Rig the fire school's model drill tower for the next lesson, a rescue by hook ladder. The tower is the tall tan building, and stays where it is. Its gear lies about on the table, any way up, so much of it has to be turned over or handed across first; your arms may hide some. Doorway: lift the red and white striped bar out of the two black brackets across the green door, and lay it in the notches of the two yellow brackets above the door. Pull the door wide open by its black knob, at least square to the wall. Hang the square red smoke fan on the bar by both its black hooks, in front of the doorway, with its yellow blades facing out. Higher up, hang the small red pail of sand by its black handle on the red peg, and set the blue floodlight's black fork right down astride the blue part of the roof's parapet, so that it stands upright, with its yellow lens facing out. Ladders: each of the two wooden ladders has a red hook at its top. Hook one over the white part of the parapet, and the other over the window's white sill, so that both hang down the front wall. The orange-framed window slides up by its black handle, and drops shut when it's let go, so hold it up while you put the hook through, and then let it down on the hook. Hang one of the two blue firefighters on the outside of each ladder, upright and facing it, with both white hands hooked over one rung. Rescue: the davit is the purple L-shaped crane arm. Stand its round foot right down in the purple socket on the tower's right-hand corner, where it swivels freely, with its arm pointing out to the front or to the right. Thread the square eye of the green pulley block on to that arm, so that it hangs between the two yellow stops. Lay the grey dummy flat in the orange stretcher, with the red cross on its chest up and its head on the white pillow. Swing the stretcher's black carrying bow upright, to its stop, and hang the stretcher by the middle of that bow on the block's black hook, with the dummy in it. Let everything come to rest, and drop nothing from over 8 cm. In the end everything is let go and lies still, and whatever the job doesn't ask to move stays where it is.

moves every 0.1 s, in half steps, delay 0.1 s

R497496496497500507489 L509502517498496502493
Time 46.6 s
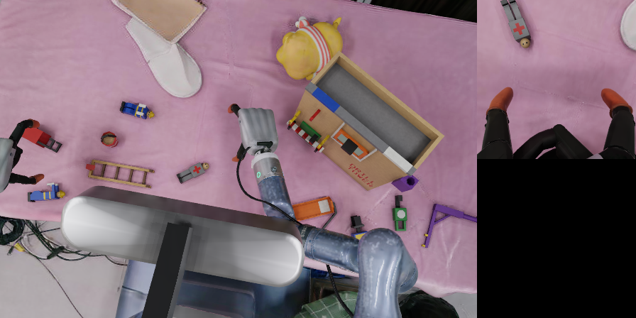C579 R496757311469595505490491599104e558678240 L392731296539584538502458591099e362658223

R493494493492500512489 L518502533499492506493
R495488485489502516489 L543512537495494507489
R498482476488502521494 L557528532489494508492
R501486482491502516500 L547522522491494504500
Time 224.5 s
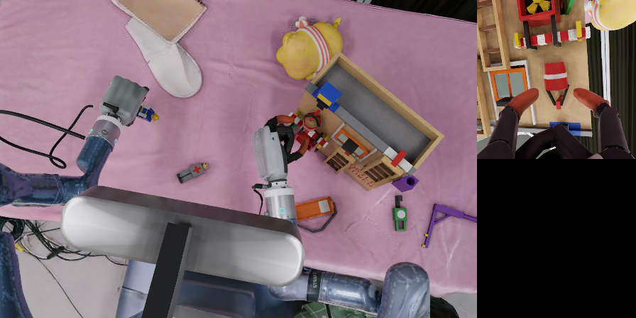C579 R530729306578525557443490582043e569694224 L437761327493600506540497592025e406661267

R482500481503490493500 L540472472499518484490
R485500476506486491500 L538474473499516484490
R484500468510482488500 L549472467496520480490
R489504472506484491500 L542476474497518484490
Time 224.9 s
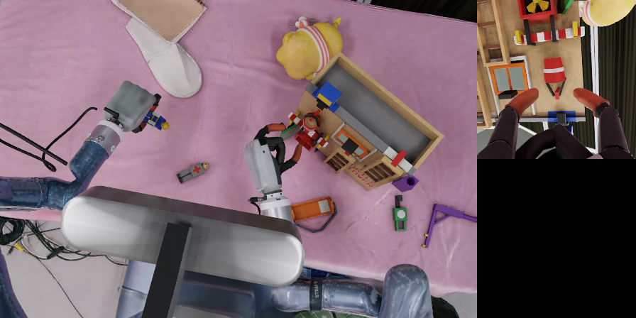C579 R526728301573518566435490575043e570694223 L446756321507600504551493586025e400658265

R493504471508482488500 L542478472497518484490
R491506465511478484500 L550476464496520480490
R495508471510482486500 L543480470497518484490
R497506472510480486500 L543480470497516484490
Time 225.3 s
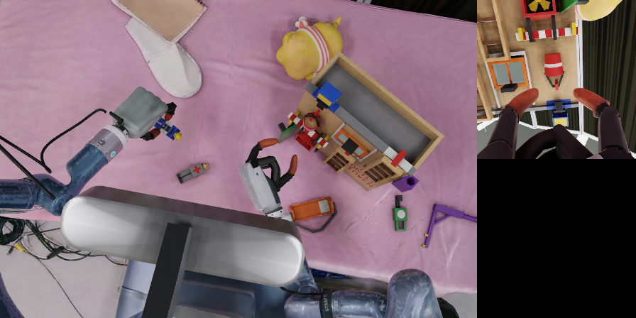C579 R523729295564508576424491565043e573693220 L456751315520598499560488579025e396656264

R494506467511476484500 L549476467497518482490
R497508472509482484500 L542478472499518484490
R499508472510482486500 L542480474499518484490
R496510468511476484500 L551478466497520482490
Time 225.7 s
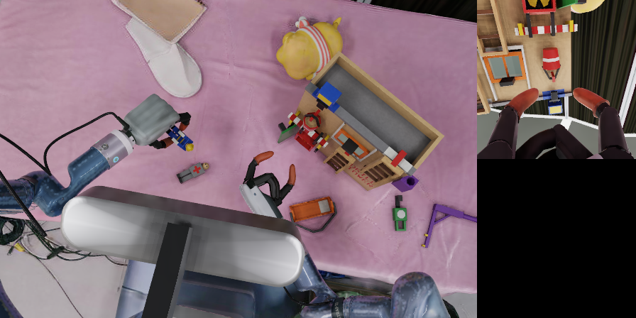C579 R521730289552496585415495552043e575692219 L465747308532595493568482571025e395657263

R499510474510482486500 L544482472497516486490
R499508474510480486500 L544482474499516484490
R496510466513474483500 L553480468496520480490
R502508475510482486500 L540486472497516486490
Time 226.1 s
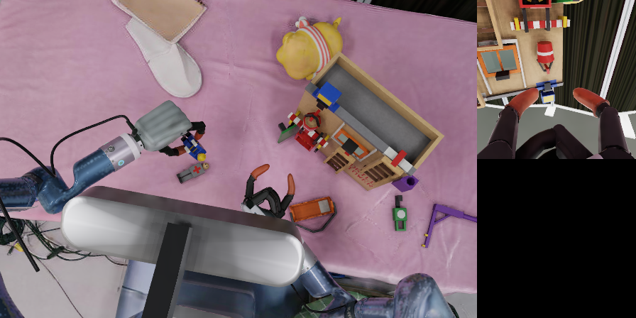C579 R519732283537484591407500538043e577690219 L474743302542590486573476564025e396659264

R500508476510482486500 L540486472499516486490
R496510468513474481500 L550482464496520480490
R500510476510482486500 L538488473497516486490
R500508478510482486500 L536488475498516488490
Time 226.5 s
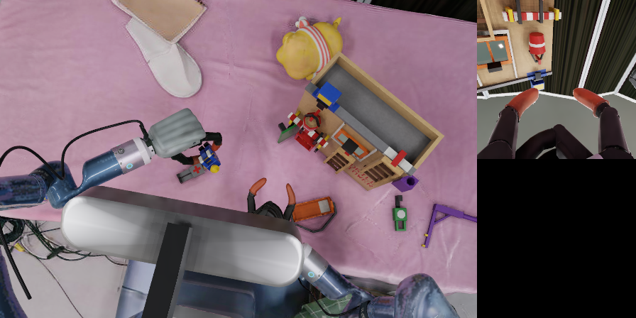C579 R519733278521474594403507524043e577689219 L483740296550584478577468555025e399663265

R494510469511472484500 L547484469497520482490
R495512464514468479500 L556482461496524480490
R496510466516470479500 L552486462496522480490
R494510469516468479500 L547486467496522480490
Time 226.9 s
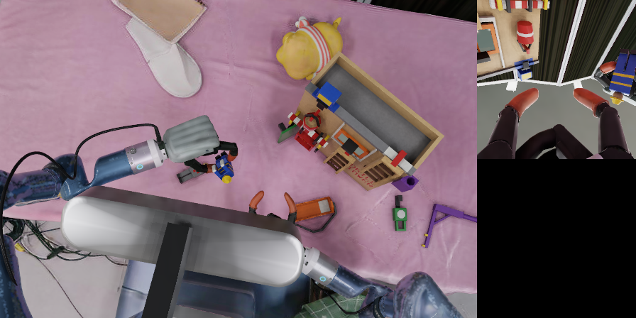C579 R517735272500464593402518507043e577688220 L492737289556576468580460546025e404669265

R495510471514468479500 L545486467497522482490
R495508472514470477500 L538488473499520484490
R493508475516468479500 L534490473497518484490
R490504481516468479500 L523496482497514486490
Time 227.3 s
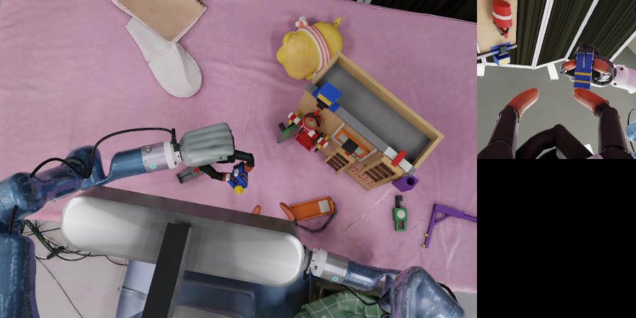C579 R516736266473456586406532488043e576686223 L500734284560567457580451536025e412677265

R487502484514468479500 L516496487498514488490
R483496495514470479500 L507498493499508494490
R481490506514472479500 L503500495
R482488513510482486500
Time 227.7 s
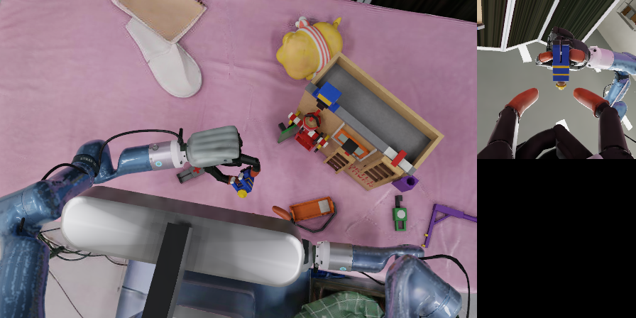C579 R512736264449452572416547472043e573682228 L503734282561563452579447531025e416683263

R488490514503494495500
R492494512
R494494509500500498500
R496494509
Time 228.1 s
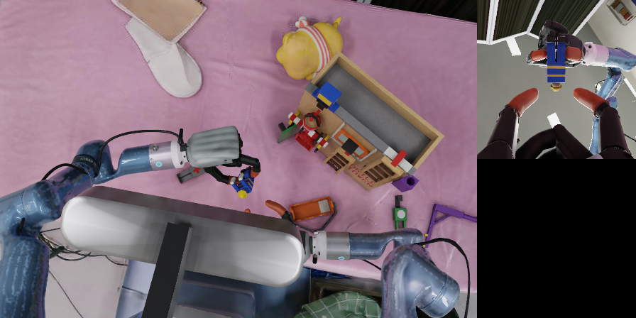C579 R509734266444452567420551469043e571679232 L503734282561563452579447531025e416683263

R496496509
R496496509500498498500
R496496509
R497496507
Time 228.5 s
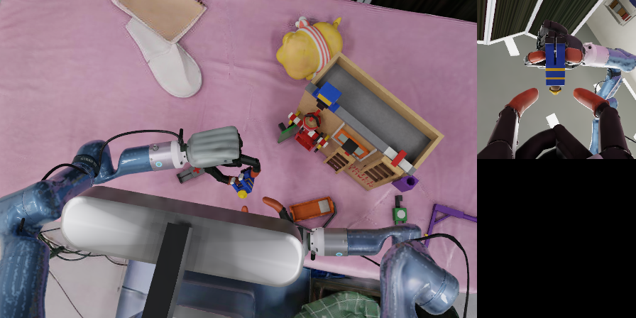C579 R508733268443453567420552468043e570677233 L503734282561563452579447531025e417683263

R499498504
hold
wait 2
R501498504
R497496507
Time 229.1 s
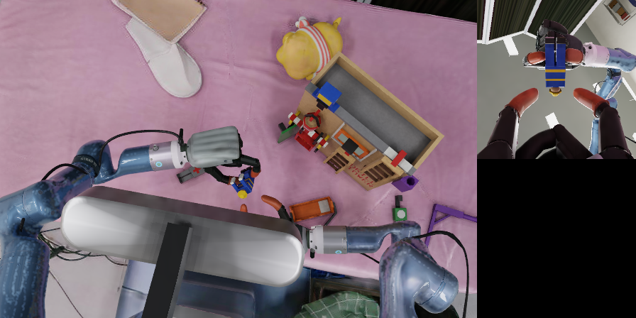C579 R507732268442453567421552468043e569676234 L503734282561563452579447531025e417683263

R494494509
R495496507
R497496507500500502500
R495496507
